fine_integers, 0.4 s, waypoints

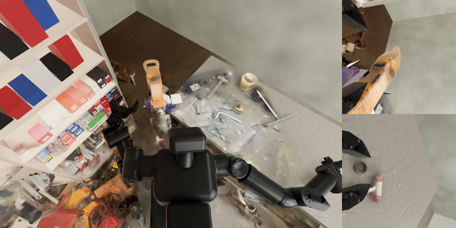R 69 -957 66, 21 -70 -68, -96 -28 0, 56. L 480 322 220, 92 -29 -28, -30 -96 1, 103. Camera -158 48 1218, 46 1 -89, 0 -100 -1
6913,-95747,6600,20060,-15082,8757,5622,48039,32168,21990,23460,-3423,17567,10300

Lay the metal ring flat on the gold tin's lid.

8031,-96355,6864,20250,-15239,8544,5636,48039,32168,21990,23460,-3423,17567,10300
